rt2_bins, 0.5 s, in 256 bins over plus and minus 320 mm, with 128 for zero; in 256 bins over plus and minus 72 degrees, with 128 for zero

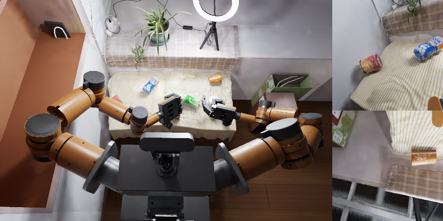R 455 -339 89, 90 -18 -39, -37 -79 -49, 108, tips -93 -60 159, -147 -174 147, -123 -196 144, -37 -90 43, -19 -109 34. L 371 17 166, 48 54 -69, 85 -49 20, 118, tips -95 57 161, -154 182 141, -129 204 139, -37 91 42, -19 109 34. Camera -221 3 1391, 42 0 -91, 1 -100 1

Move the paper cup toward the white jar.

0 126 134 159 132 134 126 72 128 128 128 128 128 128 128 128 128 128 128 128 128 128 128 170 148 152 105 117 174 56 128 128 128 128 128 128 128 128 128 128 128 128 128 128 128
